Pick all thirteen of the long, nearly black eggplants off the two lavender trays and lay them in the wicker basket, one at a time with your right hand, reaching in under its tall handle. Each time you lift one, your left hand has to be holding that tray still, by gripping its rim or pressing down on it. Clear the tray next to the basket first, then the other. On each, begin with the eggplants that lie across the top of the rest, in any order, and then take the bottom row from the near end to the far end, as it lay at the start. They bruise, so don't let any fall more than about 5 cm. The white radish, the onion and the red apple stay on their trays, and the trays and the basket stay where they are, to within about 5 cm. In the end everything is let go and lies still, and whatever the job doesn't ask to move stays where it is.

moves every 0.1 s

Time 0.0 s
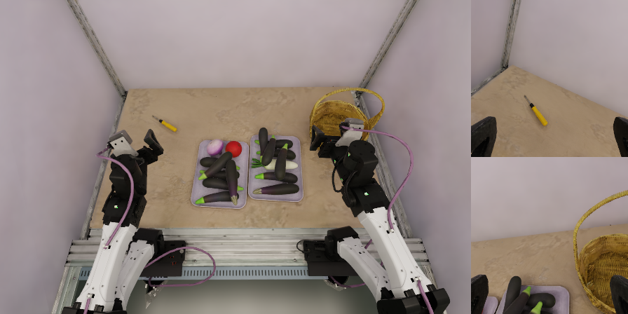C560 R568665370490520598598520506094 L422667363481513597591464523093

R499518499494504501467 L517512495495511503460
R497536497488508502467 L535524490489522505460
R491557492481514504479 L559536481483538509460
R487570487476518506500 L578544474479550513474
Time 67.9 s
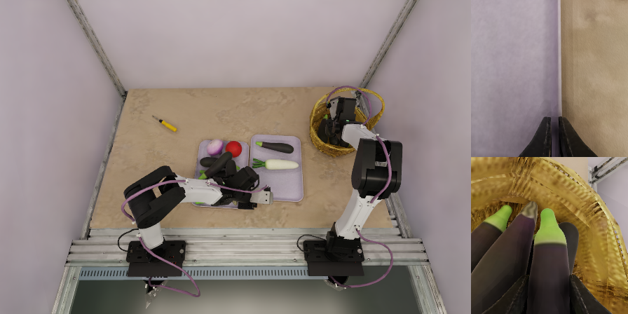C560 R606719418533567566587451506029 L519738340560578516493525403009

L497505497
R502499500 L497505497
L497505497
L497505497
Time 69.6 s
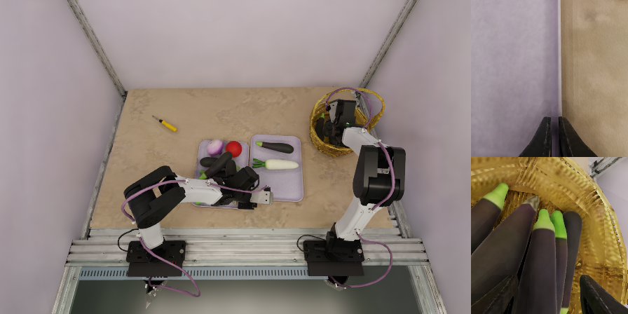C560 R603714411533567566587451507048 L519738340560578516493525403009

R475455477515469505500 L497505497
R470471467512458509500 L497505497
R469480460511452511500 L497505497
R462479457507448514500 L497505497
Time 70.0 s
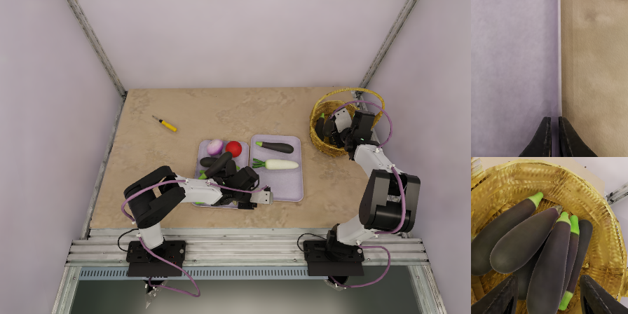C560 R599708401509564577587457526048 L519738340560578516493525403009

R451476456504445516500 L497505497
R439484461495446513500 L497505497
R432497461486449510500 L497505497
R432503473482453502500 L497505497
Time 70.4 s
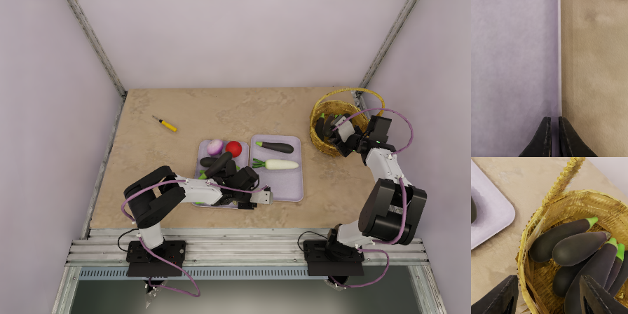C560 R587705390466565567569469565048 L519738340560578516493525403009

R434511480480456496500 L497505497
R434523486479457491500 L497505497
R438527488479458488500 L497505497
R447529495483462487500 L497505497
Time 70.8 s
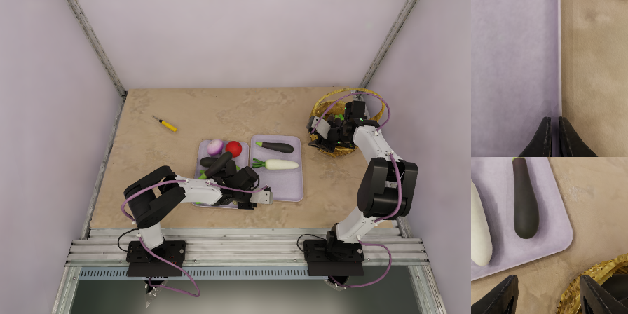C560 R567712390450579536534479592048 L519738340560578516493524403009

R455529501487467487500 L497505497
R468525503493479493500 L497505497
R477519505497489499500 L497505497
R488508502499496501500 L497505497
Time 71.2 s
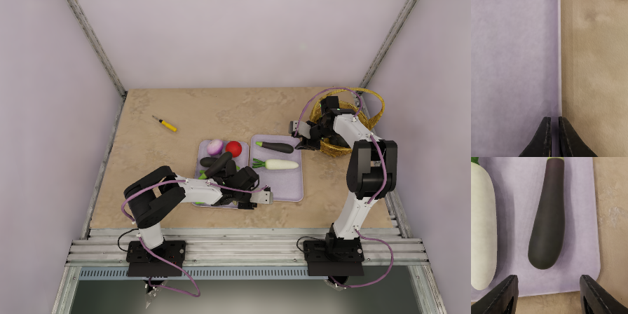C560 R557721392451585519513485598048 L519738340560578516493524403009

R494500503501498502500 L497505497
R494498500 L497505497
R494498498499498502500 L497505497
R495499496498498502500 L497505497
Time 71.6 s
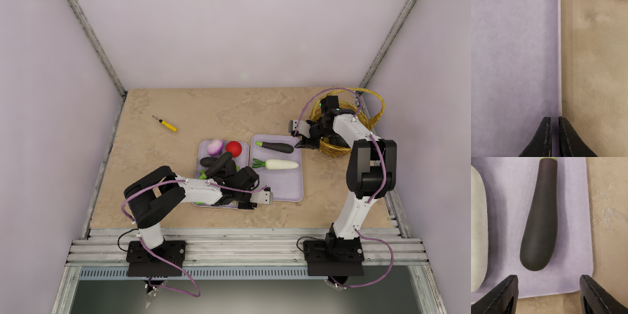C560 R557721394451584521513483598048 L519738340560578516493524403009

R494499495498498502500 L497505497
R495499495498498502500 L497505497
R495499496498498502500 L497505497
R496499496498498502500 L497505497
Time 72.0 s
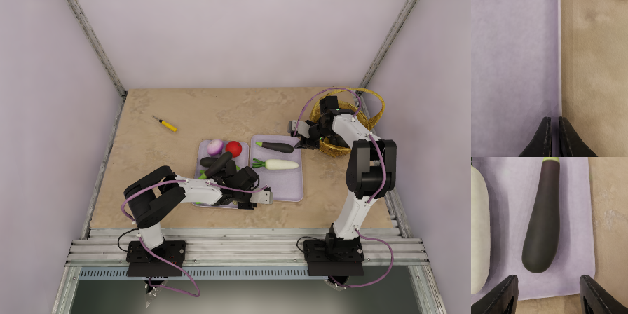C560 R557721393450584521513483598048 L519738340560578516493524403009

R497499497 L497505497
R498498499 L497505497
R499496501 L497505497
R499496502 L497505497
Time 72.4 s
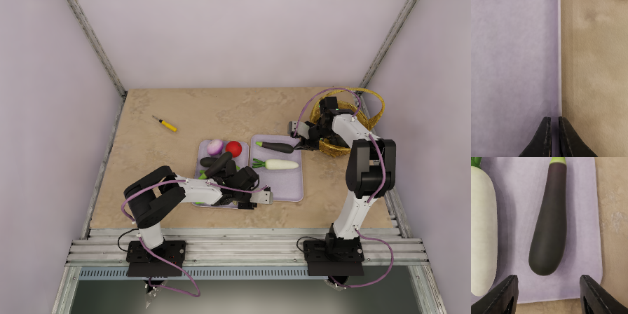C560 R556721392449584518512486598048 L519738340560578516493524403009

R500497503 L497505497
R500498502 L497505497
L497505497
L497505497
L497505497
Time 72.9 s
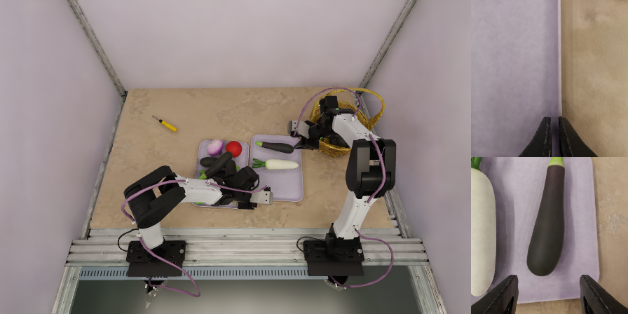C560 R556721392449584518511485598048 L519738340560578516493524403009

R496500509504507505514 L497505497
R492500516508513511514 L497505497
R487513520511517513509 L497505497
R485523519511519514500 L497505497
